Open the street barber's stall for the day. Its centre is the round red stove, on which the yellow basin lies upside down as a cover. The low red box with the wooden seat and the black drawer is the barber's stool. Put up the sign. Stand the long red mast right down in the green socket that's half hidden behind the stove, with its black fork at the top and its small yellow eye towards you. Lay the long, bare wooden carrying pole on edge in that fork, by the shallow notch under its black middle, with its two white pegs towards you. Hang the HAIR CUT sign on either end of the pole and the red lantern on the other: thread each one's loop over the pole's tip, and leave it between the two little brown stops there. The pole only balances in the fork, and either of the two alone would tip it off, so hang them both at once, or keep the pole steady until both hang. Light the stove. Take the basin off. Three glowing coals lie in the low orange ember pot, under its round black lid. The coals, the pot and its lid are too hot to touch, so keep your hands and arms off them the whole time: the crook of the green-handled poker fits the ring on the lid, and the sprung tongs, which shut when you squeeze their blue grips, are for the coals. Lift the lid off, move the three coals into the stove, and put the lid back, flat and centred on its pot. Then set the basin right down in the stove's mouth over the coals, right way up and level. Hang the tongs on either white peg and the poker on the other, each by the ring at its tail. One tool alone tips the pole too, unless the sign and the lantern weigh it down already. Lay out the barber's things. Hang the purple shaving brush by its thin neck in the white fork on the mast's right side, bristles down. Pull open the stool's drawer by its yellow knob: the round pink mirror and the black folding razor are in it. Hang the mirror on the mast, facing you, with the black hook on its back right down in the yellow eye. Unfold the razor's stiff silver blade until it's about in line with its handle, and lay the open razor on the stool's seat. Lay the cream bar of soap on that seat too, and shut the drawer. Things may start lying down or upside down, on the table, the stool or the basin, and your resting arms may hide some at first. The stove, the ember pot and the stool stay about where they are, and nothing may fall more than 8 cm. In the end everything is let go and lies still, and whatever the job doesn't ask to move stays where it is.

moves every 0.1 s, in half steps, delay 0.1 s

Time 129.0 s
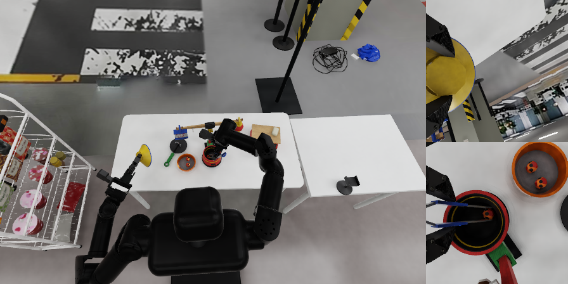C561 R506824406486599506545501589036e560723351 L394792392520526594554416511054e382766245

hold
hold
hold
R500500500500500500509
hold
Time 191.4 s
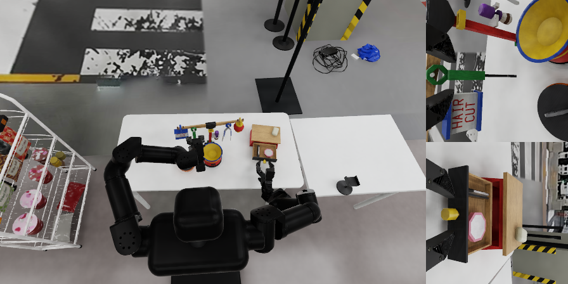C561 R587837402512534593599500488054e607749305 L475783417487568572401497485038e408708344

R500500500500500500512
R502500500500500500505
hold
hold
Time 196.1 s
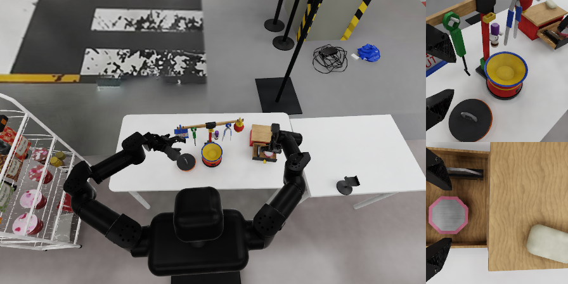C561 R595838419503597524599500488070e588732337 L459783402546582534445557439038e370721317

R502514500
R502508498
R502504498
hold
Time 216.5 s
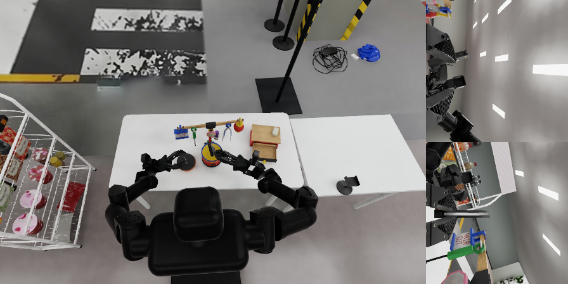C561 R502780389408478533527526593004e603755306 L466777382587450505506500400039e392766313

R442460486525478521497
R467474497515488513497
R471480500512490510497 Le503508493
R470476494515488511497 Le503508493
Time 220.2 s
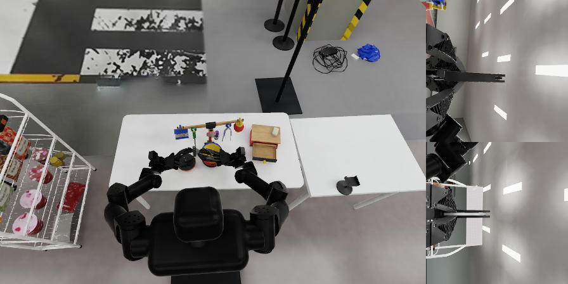C561 R481766382413450495494500600004e576771319 L478771382588452505506499400039e390764314

hold
L498498500500500502461
L498498500500500502461
L498500500500500502469
L500502502500500500487
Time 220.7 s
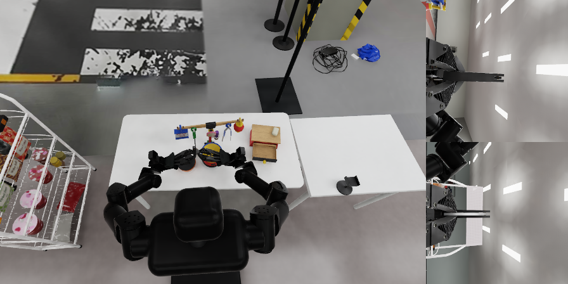C561 R481766382413450495494500600004e576771319 L478770382588452505506500400014e390764314

L500502500500500500487
L500500500500500500487
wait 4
R511516502501500484497 L490518500499500516490
R519532502502500469497 L482536500499500533490
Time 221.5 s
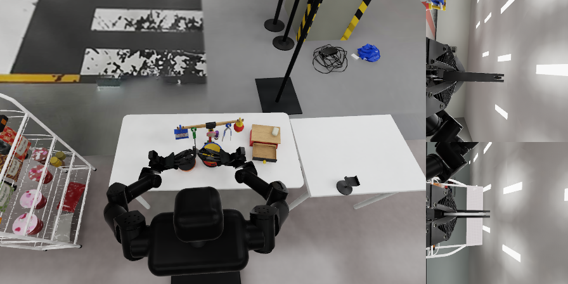C561 R481767382412452495494500600004e578770319 L478771382589454505506500400014e389763314

R525536501502500463497 L475542499498500539490
R525532501502500463497 L477536499498500537490
R523530501502500463497 L477534499498500537490
R521528502502500463497 L477530499498500537490
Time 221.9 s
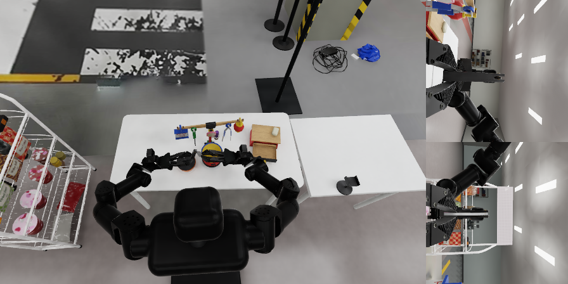C561 R486775383403476495495500600004e589761318 L474780382598480506506500400014e380754313

R521528502502500463497 L477530499497500535490
R521526502502500463497 L480528500497500535490
R521526502502500463497 L480526500498500537490
R518524500504500462497 L482522500500502537490
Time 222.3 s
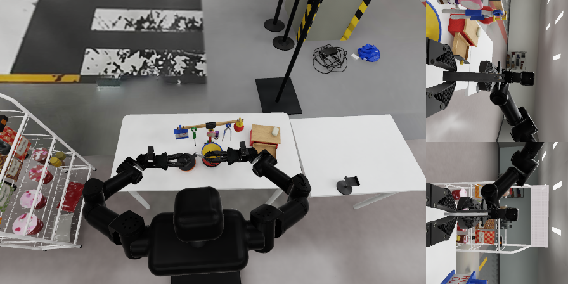C561 R489781383400503494494501600004e597751318 L470787382600507506506499400014e372744311

R516524501504500462497 L482522500500502537490
R516524501502500463497 L484520499498500537490
R515522501502500461497 L485518499498500537490e484468491
R513522501502500461497 L488518501500500537490e489472494
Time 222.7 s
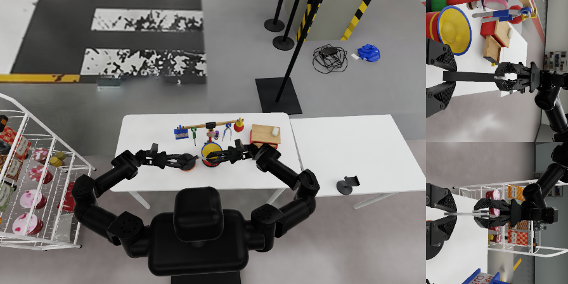C561 R493787383405530495495500600004e602743319 L466793381594534505506499400014e368735310

R511520502502500463497e502478510 L490514502499500535490
R511522502502500463497e497482513 L490516502500500537490
R509522502504500462497 L492514502500500537490
R507522503504500462497 L494514501500500537490
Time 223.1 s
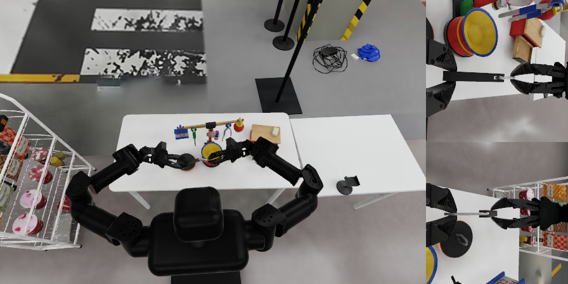C561 R495792383417555495495501600004e603737321 L464798381581558505506499400014e367729311

R506522501503500465497 L496514501497502535490
R504520501502500469497 L498510502498502531490
R502516502501500475497 L500508502499500525490
R502516500501500475497 L500510500499500523490
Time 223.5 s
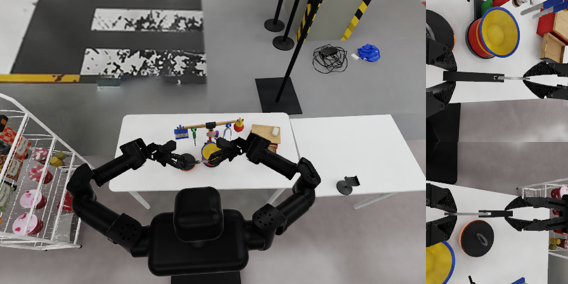C561 R496796383432573496495500600004e599734327 L463801381565576503506499400014e370724317

R502518500501500475497 L502510500499502523490
R502518500503500475497 L502510502499502525490
R502514500501500484497 L502506502501500516490
R502506500501498494497 Le505504505
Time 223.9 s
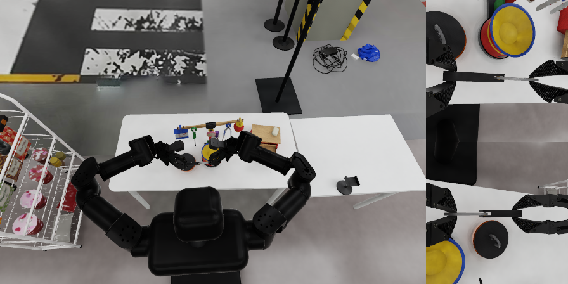C561 R496798383444583497495500600004e595732332 L463804381553585503506500400014e374722322

R502504500
R502504498
R502504498
R502504498
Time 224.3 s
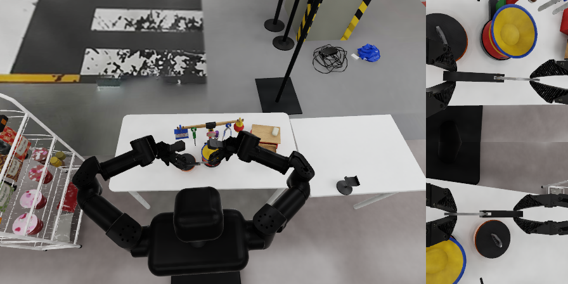C561 R496799383445584497494500600004e594731333 L463804381551586503506500400014e374722323

R502504498
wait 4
L500498500500500498524
L500498500500500498524
L500500500500500500521
L500504498498500500510
hold
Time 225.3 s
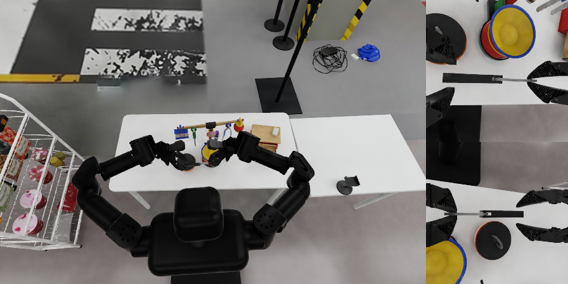C561 R496799383446584496494500600004e594731333 L463803382552585503506500400034e374722323

hold
hold
hold
L477482497
L452464496
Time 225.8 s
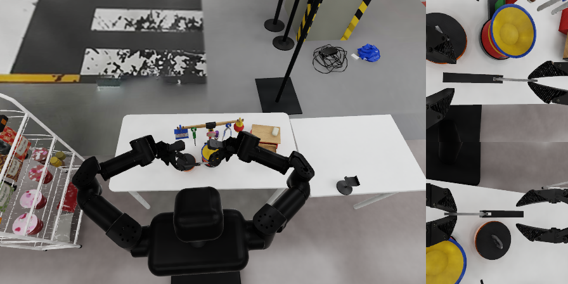C561 R496799383445584497494500600004e594731333 L462803381552585502506499400035e374722322

L444460504
L443468510510488508500
L435476512515480513500
L448478507513484512500
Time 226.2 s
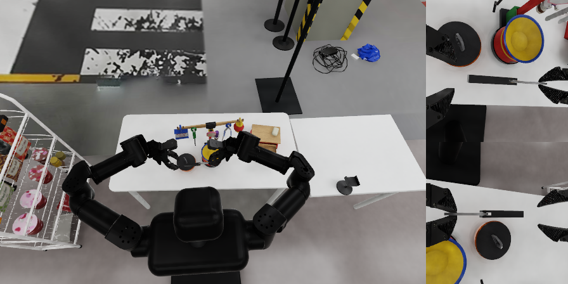C561 R496799383445584497494500600004e594731333 L451798382549587508511503401035e369719316

R529500504500508500497 L461484508512486510500
R559500510500514500497 L465490510514482509500
R574500513500518500497 L459492511515480511500
R542498505500510502497 L475494505508490507500
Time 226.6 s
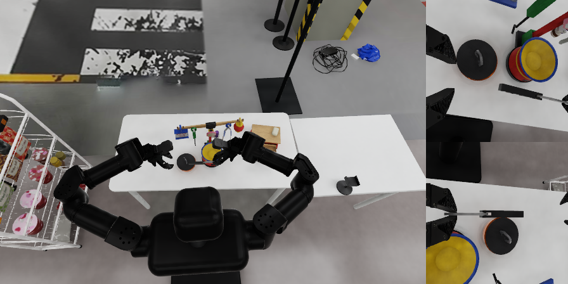C561 R504799385446584500501500600004e598730329 L442796383540589521523513404035e365717310

R540498506500508502497 L475494505508490507500
R555498507500512502497 L463492510512482510500
R574500511500518502497 L457492511515480511500
R544498505500510502497 L475494505508490509500
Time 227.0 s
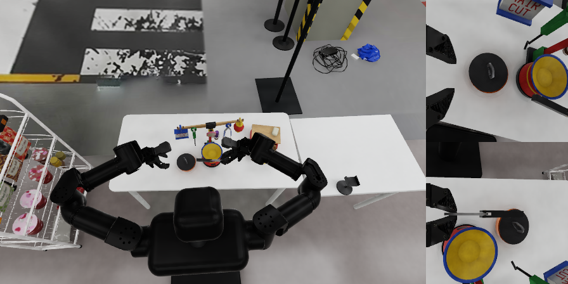C561 R515799387445583506510500600004e604729322 L435795385532589532532521408035e364716308

R542500505500510500497 L474496504508488509500
R555498509500512502497 L467494509512484510500
R572500513500516502497 L459494509513482512500
R545500509500510500497 L472496504508488507500
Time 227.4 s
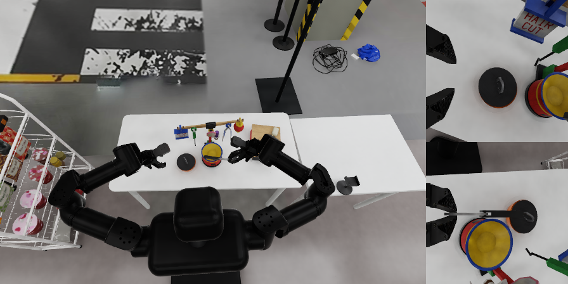C561 R526799388445583510519500598004e609727316 L429794386522589541540530413035e363717306

R543500509500510500497 L475496505508488507500e497512495
R558498512500514502497 L463496508510484510500
R575500517500518502497 L459496509513482512500
R545502509500510502497 L475496505510488506500
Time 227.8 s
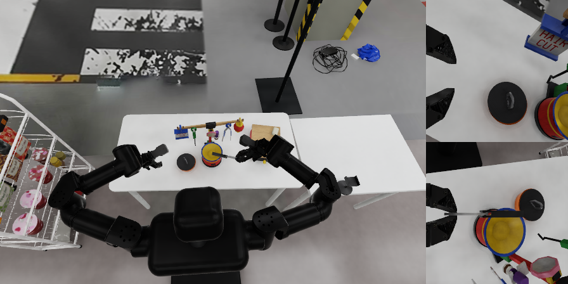C561 R540799391446583516529500596004e613725309 L422794388510586550548540421035e362718306

R542504515500510502497 L473496506508488507500
R554506523500514502497 L463494508510482510500
R572508530500518500497 L457494509513480512500
R543504517500512500497 L475498507508490509500
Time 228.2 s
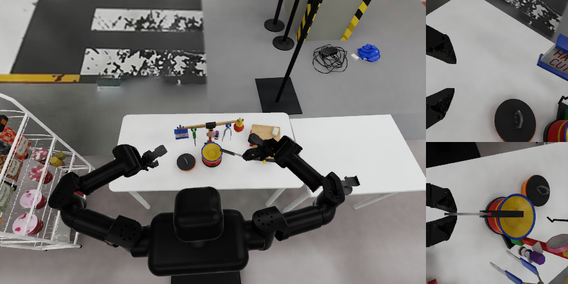C561 R549800394447582521536500593004e614724306 L416793389501583555553547429035e362719305

R538506523500512502497 L491500504
R546510535500514502497
R561514544500518500497 Le498486498
R535510527500510502497 Le498484498
